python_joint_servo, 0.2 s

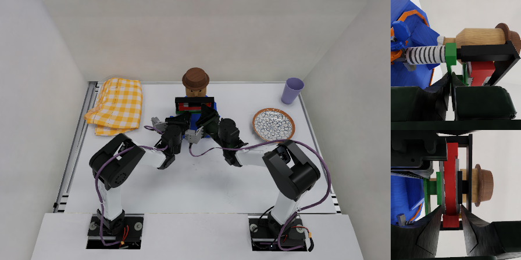R joints 36 101 46 52 -5 -88, 424 -26 187, 76 65 -6, 8 0 100, 31. L joints -39 112 46 60 -34 -92, 439 38 144, 99 -8 -8, 8 -2 100, 5. Camera -139 -17 935, 53 2 -85, 1 -100 -2
right.servo_j([0.629, 1.765, 0.800, 0.911, -0.080, -1.544])
right.gripper.move(0.031)
left.servo_j([-0.680, 1.947, 0.810, 1.051, -0.597, -1.609])
left.gripper.move(0.005)

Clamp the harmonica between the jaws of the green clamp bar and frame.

right.gripper.move(0.045)
left.gripper.move(0.002)
